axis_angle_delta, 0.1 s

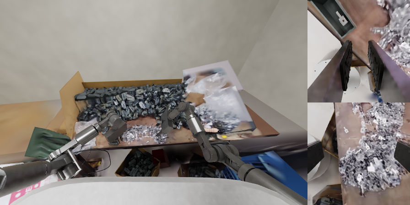R 586 -31 126, 2 49 -87, 100 -2 1, 94. L 527 282 51, -1 0 -100, 79 -61 0, 19. Base. Camera 58 1 858, 77 0 -64, 1 -100 1

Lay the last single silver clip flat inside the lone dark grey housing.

right position: 0.0 0.0 0.0
left position: 0.0 -1.8 -0.3; rotation: 0.00 0.00 -1.00 12.7; gripper: 1.9
